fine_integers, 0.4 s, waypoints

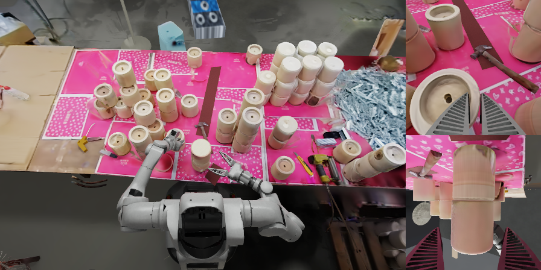R 401 -86 193, 56 82 -8, -83 56 -2, 118. L 577 129 125, 54 -30 -79, -49 -87 -1, 21. Camera -133 3 1525, 47 -1 -88, -2 -100 0
40059,-8650,19300,-8094,14964,7200,11809,57723,12882,12514,27377,-7270,9420,2051

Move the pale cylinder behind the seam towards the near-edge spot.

39407,-8034,19274,-7695,15289,7567,12000,57741,12848,12518,27405,-7275,9393,0
